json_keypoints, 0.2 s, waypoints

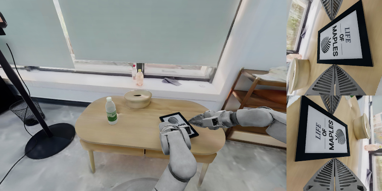R 561 -289 66, 59 45 -67, 68 18 71, 0. L 508 -117 56, 73 -11 -68, -69 -19 -70, 0. Base. Camera 38 26 597, 84 -2 -54, -2 -100 1
{"right": {"points": [490.3, -343.5, 146.4, 554.1, -291.0, 58.8, 567.6, -287.4, 73.1]}, "left": {"points": [420.6, -104.3, 137.3, 500.8, -119.0, 48.8, 514.6, -115.1, 62.8]}, "base": [0.0, 0.0, 0.000]}

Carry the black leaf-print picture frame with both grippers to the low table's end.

{"right": {"points": [479.1, -400.6, 140.1, 547.6, -355.7, 51.8, 561.4, -353.3, 66.1]}, "left": {"points": [434.6, -156.1, 133.7, 513.5, -178.7, 45.5, 527.4, -176.2, 59.6]}, "base": [-0.9, -0.2, -0.001]}
